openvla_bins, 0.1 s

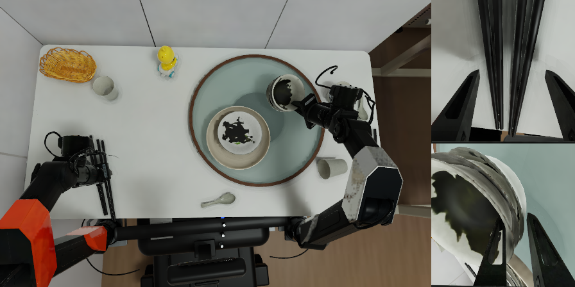R 258 -121 832, -47 -38 79, 44 68 59, 18. L -366 106 801, -5 15 99, 97 -25 9, 61. Camera 853, 5 -17 -98

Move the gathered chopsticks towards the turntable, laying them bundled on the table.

128 128 128 128 128 128 0 128 128 130 128 126 127 178
